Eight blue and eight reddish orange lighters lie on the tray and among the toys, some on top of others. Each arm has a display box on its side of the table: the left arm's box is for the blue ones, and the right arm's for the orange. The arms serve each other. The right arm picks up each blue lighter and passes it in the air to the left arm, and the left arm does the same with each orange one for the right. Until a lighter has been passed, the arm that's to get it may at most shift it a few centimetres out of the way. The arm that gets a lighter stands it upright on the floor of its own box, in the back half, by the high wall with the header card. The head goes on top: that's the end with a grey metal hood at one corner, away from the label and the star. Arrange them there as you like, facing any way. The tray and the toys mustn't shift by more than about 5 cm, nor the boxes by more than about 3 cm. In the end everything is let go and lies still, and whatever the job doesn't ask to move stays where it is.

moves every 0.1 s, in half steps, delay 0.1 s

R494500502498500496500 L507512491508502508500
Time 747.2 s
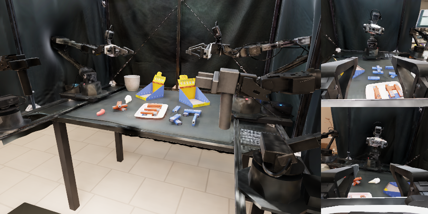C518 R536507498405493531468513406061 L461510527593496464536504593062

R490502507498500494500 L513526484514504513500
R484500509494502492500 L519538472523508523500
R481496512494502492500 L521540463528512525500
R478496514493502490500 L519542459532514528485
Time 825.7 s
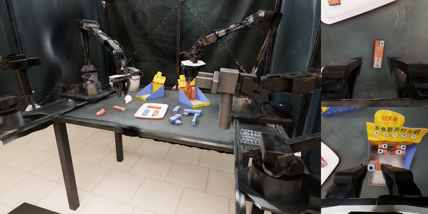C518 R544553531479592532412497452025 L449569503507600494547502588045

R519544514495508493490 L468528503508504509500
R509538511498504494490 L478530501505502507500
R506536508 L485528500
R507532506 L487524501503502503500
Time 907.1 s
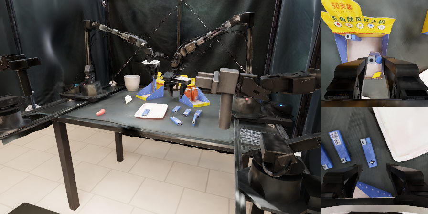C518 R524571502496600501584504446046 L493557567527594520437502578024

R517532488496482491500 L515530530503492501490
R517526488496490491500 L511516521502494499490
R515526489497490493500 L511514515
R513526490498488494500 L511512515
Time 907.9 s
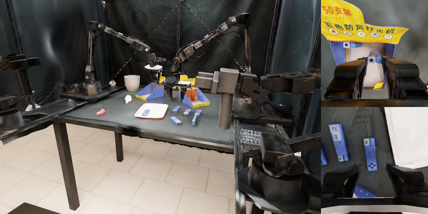C518 R524577502498600500591502458046 L496564571526594520435502576024

R515522489498490494500 L511508515
R515518489498494494500 L506504513
R515514489498496494500 L502500510
R515514489498498494500 L502498510
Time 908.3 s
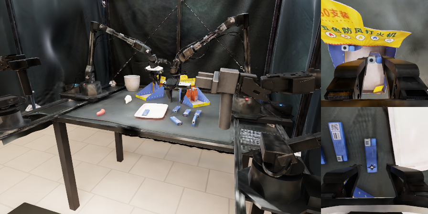C518 R524578502498600500592502461046 L497566572526594520435502576024

R515512489498498494500 L501498508
R515512489498498494500 L501498508
R515512489498498494500 L501498508
R510508493 L502498506
R505504496
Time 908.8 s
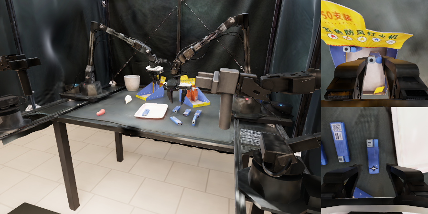C518 R525579501500600499592500462046 L497566573526594521434501575024

R503502497
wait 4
R501510502 L501512502
R501518502 L503520503
R499520503 L503526503
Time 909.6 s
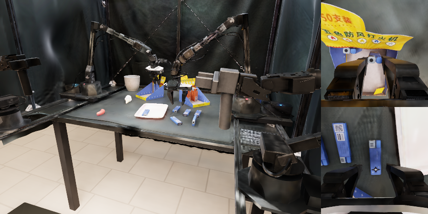C518 R526580500501600499592499462046 L497566573526594521434501575024

R498514501 L501520502
R499514503 L499514503
R501516502 L496514502
R501518502 L497514503
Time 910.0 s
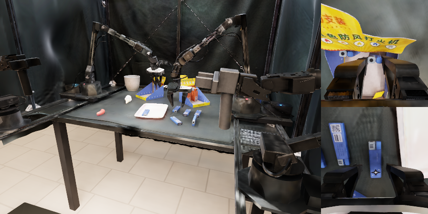C518 R526583500501600499592499462046 L499569573527594521434502575024

R498518501 L499512503
R498516501 L497512503
R501510502 L499508503
R501504502 L498504501
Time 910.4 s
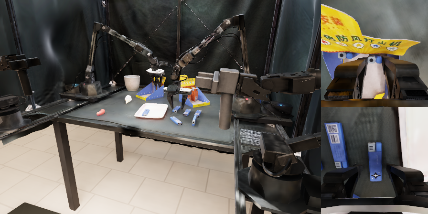C518 R526586500501600499593499462046 L499570574526594521434501575024

L498504501
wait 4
L496502500
R501500502500502500460 L497502499500500500514
R499500503500502500460 L496502500501500502513
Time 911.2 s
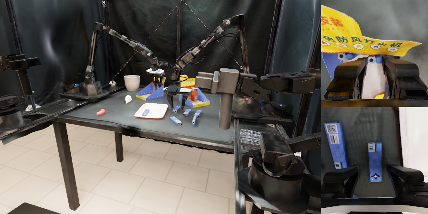C518 R526586500501600499593499462039 L499571574527594521434502575024

R501500502500502500467 L497502499500500500511
R501500502500502500476
R501500502500502500476
R499500503500502500476
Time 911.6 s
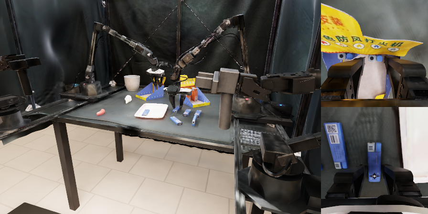C518 R526586500501600499593499462025 L499571574527594521434501575035

hold
R500478500 L498484496
R500454500 L496472495
R491430504502508506490 L492454491
R480416509504516514490 L492440486
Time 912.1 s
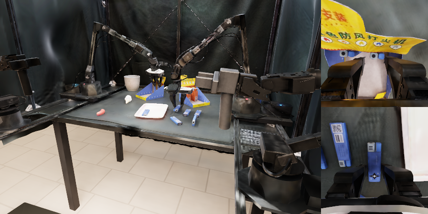C518 R527583500502600498592497461025 L497570574525594521433501575035

R472430512505526522490 L486430478498502496512
R469448514507532525490 L482426469500504496512
R467458514505534526490 L482424458499510494507
R471462513503534527490 L481428447500516491500
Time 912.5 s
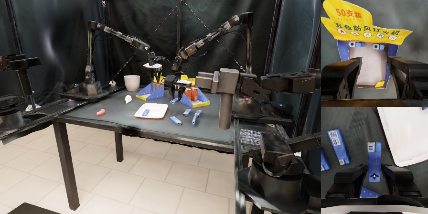C518 R522573502490599502582509444024 L493559571526594521433502575046

R473464514502534525490 L492444440500524489500
R473464514501536528490 L506456439501530487500
R473462514499534527490 L515464439499532483500
R473458514499534529490 L518466440499532483500
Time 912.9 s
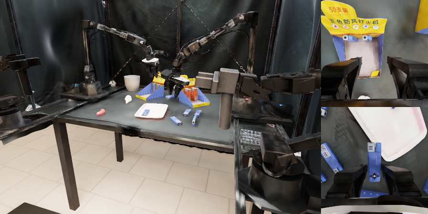C518 R518568503478597506568519429024 L493552563534593517443505582046

R473458514499534529490 L515466439501532482500
R474458511497534529490 L514466437501532482500
R475456513495532528490 L512462436500532480500
R475454513495532528490 L511464439501532482500
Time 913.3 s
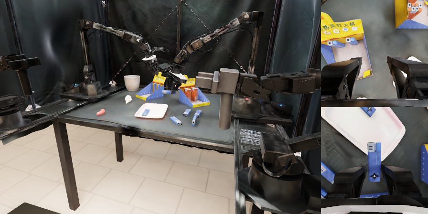C518 R514562505463592510545527415024 L496546552547588509462510592046

R478454514493534529490 L509462440503532481500
R477454512494532531490 L508462438502532480500
R479452511492532532490 L505460437502532480500
R479448511492530532490 L505458437502530480500
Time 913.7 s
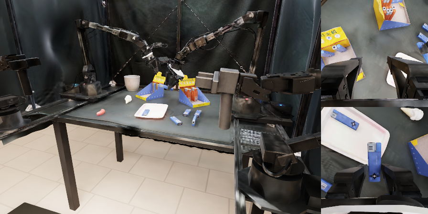C518 R511556507453587514524528407024 L497541544556583502478512597046

R481448512489530531490 L503458436502530480500
R481448512489530531490 L501460436501532478500
R482446514488530533490 L496458436501532478500
R483446512488528533490 L496456436501530478500
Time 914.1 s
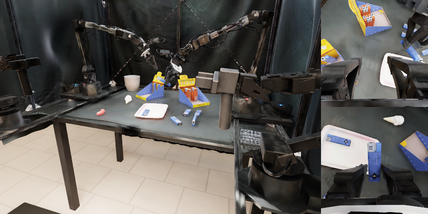C518 R508549509442579519501523403024 L497535535565576493497512599046

R485442511488526533490 L493456438503528477500
R487444510486526532490 L493454438503528477500
R487442510486526532490 L491456439503528477500
R489442509485524535490 L489454439503528477500
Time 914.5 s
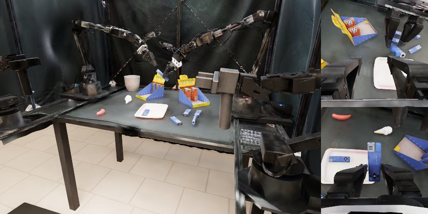C518 R506540510431568523478511403024 L496527524573566482517509598046

R491444508488520532490 L488460446502524480500
R492450508488518527490 L488464453501520482500
R494466507493512518490 L493478468502514488500
R496480506500504509490 L497488482499508494500
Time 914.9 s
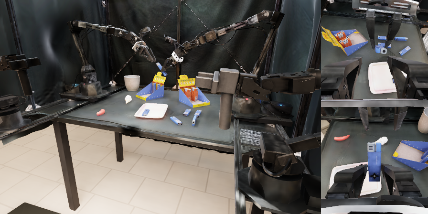C518 R505533511424559526466498406024 L494521517577559474528505596046

R496488506 L498494490
R497490503 L499496492
R497490503 L501494493
R496490502 L501496493
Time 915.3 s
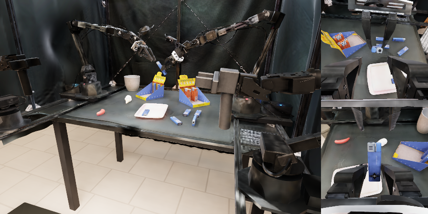C518 R505532511424559527466498406025 L494521517577558473529506595046

R497490503 L501496493
R496492502 L500496496
R498494501 L500498496
R498494501
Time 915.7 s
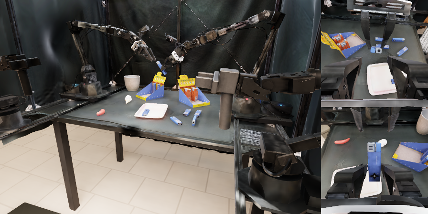C518 R504532511423558527466498406025 L494521516577558472530506595046

R498496501
hold
R498496501
hold
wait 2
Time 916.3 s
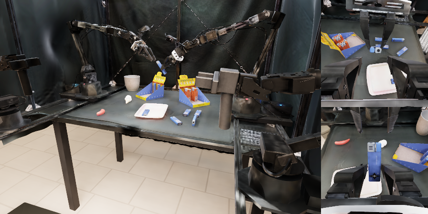C518 R504531511423558527466498406025 L494521516577558472530506595046

hold
R472480510499502498490
R446458521498504496490
R457472516498504494490
R478490505
R492504497
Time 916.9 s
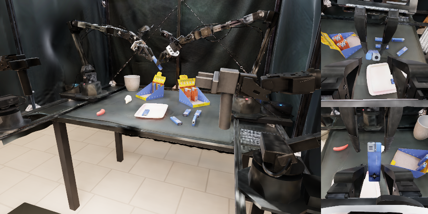C518 R498526515424558529464499407025 L494521516577558472530506595046

R496506495
R497506493
R496508491
R499506492
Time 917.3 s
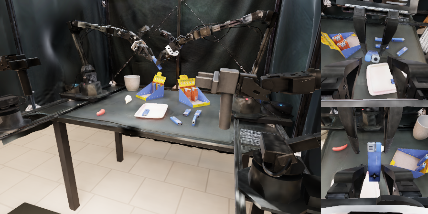C518 R498526515425559529464499407025 L494521516577558472530506595046

R499502494
hold
hold
hold
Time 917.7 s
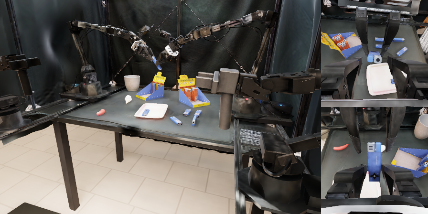C518 R497526514425559528464499407025 L494521516577558472530506595046

L500500500500500500460
L500500500500500500460
L500500500500500500467
L500500500500500500477
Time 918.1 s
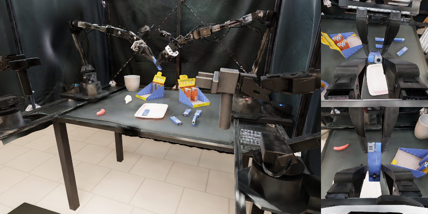C518 R497526514425559528464499407025 L494521516577558472530505595024

L500500500500500500477
L500500500500500500477
R501500502500500500523
R501500502500500500523
R501500502500500500519
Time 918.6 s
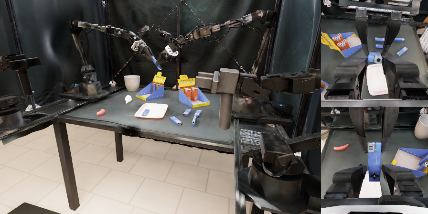C518 R497526514425559528464499407035 L494521516577558472530505595024

hold
hold
hold
hold
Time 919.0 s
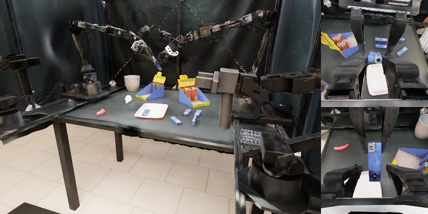C518 R497526514425559528464498407046 L494521516577558472530505595024

R519488489 L482488510
R539476479497500497500 L462476519501498502490
R534500457483502492500 L466490543500488509490
R519532439473504488500 L477518562497478519490
R507540447477504488500 L489530555499480518490
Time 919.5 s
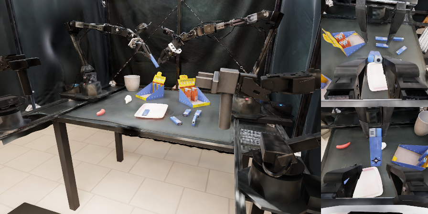C518 R502524511426562526462494408046 L490518519576560474528507596024

R502550445478504484500 L497536563499476518490
R500560444474506481500 L501546563500474520490
R497556447478504484500 L504546559500476520490
R498552446478506484500 L504548564500474520490
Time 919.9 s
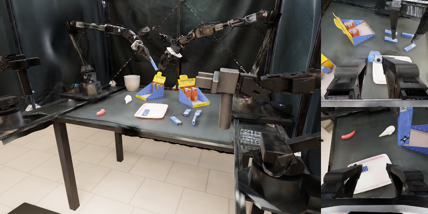C518 R502532502433572519458484411046 L490523528572567483514510599024

R501556441476508480500 L503548566498472520490
R501548447479506483500 L502540560499476518490
R502546445481508482500 L498538562499474518490
R507550440478510479500 L497538564499472518490
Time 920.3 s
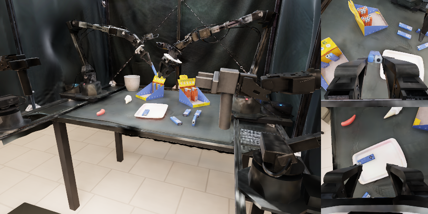C518 R503542493442581512451477416046 L490531537566575492499512599024

R507544445482508479500 L499532559500476515490
R511546445484510479500 L496534561498474516490
R513548440483512477500 L493534564498472516490
R514540446487508480500 L492530558499474513490
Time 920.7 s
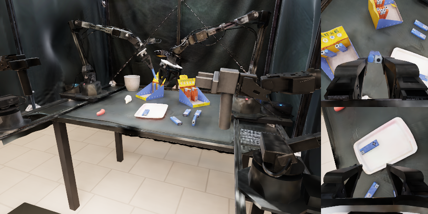C518 R505550484454589506441475423046 L489537546558581500483512598024

R517540445489510479500 L489532561500472515490
R523546442487514475500 L487534565499470518490
R521538447489512479500 L487530560498474516490
R524538446492512477500 L485530561500472515490
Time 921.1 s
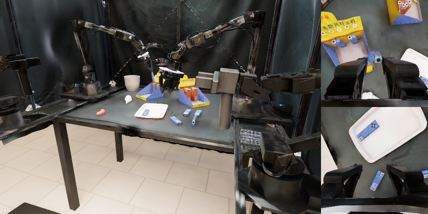C518 R509559473469595501431478431046 L488543556548587509465510593024

R530540443493514473500 L481532563500470515490
R526536449494510476500 L481528556499474513490
R531536452496514476500 L480528559499472513490
R537538449497518473500 L476532565500470515490
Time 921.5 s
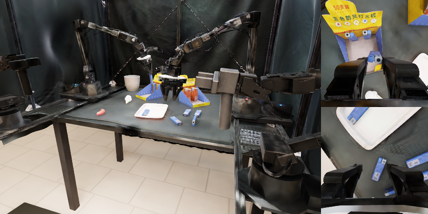C518 R514565466481598499423485438046 L485548563541590514452508588024

R532532453499512477500 L481528556499474513490
R525532463499514483500 L491538554500478511490
R521534473501518487500 L501544552500482511490
R521534478501518487500 L502546549501484508490
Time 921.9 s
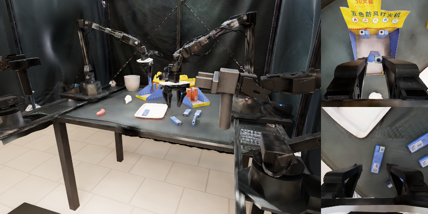C518 R519571459494600499414495449046 L484555572530593519440503580024

R520530480502514488500 L503536542501486506490
R519526488500512491500 L504530533501490502490
R514524492502510495500 L505526526501494502490
R512522497502508495500 L505522522
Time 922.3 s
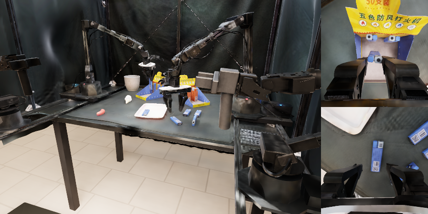C518 R520575457498600499410498456046 L485561577527594520436502577024

R512518497500506496500 L502518521
R512516497501506497500 L503512518
R512514497501506497500 L503512518
R510514498503506497500 L502512519
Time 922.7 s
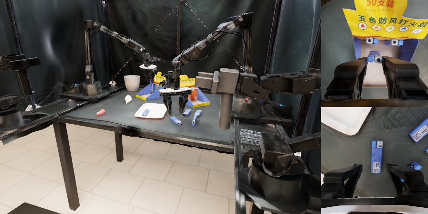C518 R520577457498600499408498462046 L486565578527594520435502576024

R512516497502504495500 L501512517
R512512497 L498508516
R510508498 L497502514
R510506498 L497498512
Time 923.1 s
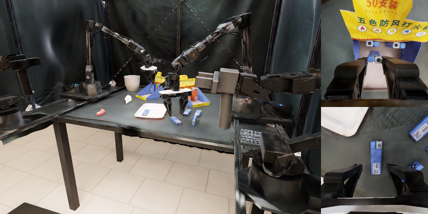C518 R520579457499600500407499463046 L487566579527594520435502576024

R510506498 L496498511
R510504498 L494498511
R510504498 L494498511
R508504499 L495498509
R506502499 L495498504
L496498502
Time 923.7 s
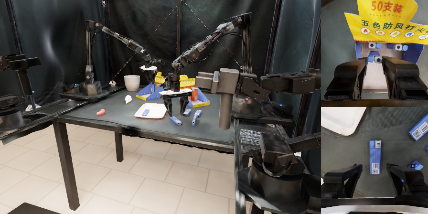C518 R521579456500600500407500463046 L487566581526594521435501576024

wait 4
R503510501500502500500 L501510502500498500490
R500520500 L502518504
R500522500 L502526504
R500516500 L501526502
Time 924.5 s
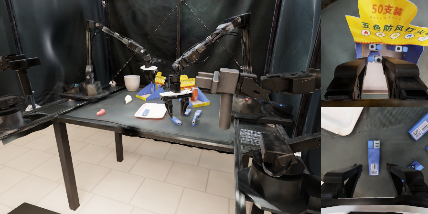C518 R522581456501600500407501464046 L488567581527594522435502576024

R500514500 L498524501
R500516500 L498522501
R498518501 L499520503
R498518501 L501522502
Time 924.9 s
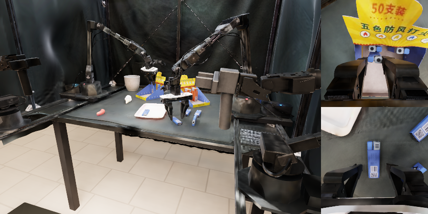C518 R522584456501600500407501464046 L488569582527594522435502576024

R500518500 L501520502
R498510501 L500516500
R498506501 L500512500
L500510500
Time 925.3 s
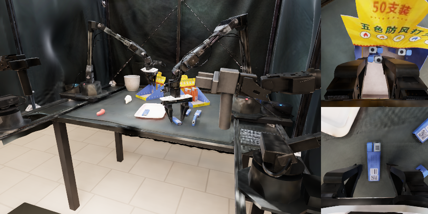C518 R522586456501600500407501464046 L488570582527594522434501576024

L499510498
L501510497
L501508497
L499506498
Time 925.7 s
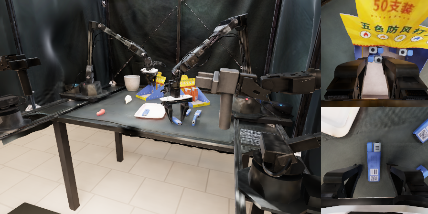C518 R522586456501600500407501464046 L488571582526594521434501575024

hold
hold
hold
R500500500501502502460 L500500500500500500514
R502500499500502500460 L500500500500500500513
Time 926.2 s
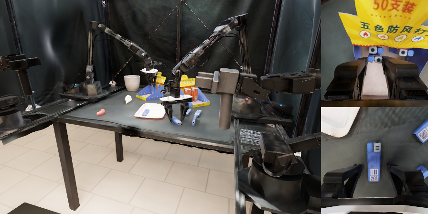C518 R521586456500600500407500464032 L488571582526594521434501575024

R502500499500500500468 L500500500500500500511
R500498500500500500476
R502500499500500500476
R501498497500500500476
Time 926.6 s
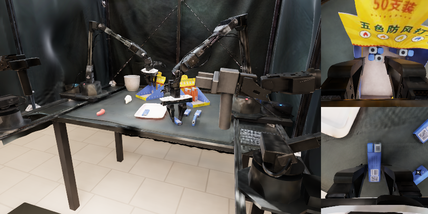C518 R521586456500600500407500464024 L488571582526594521434501575035

hold
R500476500 L497482497
R497454499 L493466494
R488430507498494510490 L486444487499500498511
R474416516496488517490 L482424479498500496511
R462426532498484525490 L479416466499504494507
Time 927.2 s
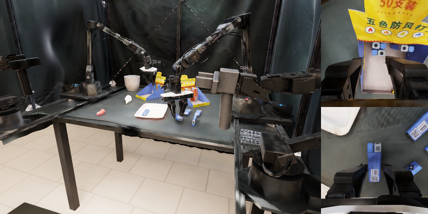C518 R522580457500600500408500462024 L485567581524595521433501574042

R454444544499482529490 L477418458501508493500
R461464541500486524490 L483434460501510493500
R463464545502484525490 L497452449500520491500
R461462552504480529490 L514458437501530487500
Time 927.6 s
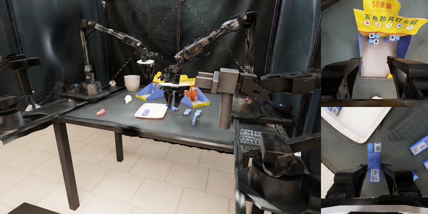C518 R516571462486599498413487452024 L483555576528594521435503576046

R469470540503486523490 L515470450500524489500
R470466546506486524490 L520472446501526487500
R468460553510480528490 L525470441501530482500
R466452563512478534490 L529462426502538480500
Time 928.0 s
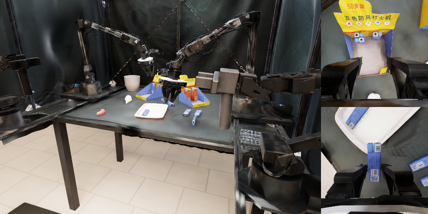C518 R510565470471596499425476439024 L487550566539591515450507586046

R467450571514480533490 L529460420503538477500
R478464549510490522490 L517472445502526484500
R479462548514490522490 L516470445502526484500
R479456553517484525490 L515466439502530484500
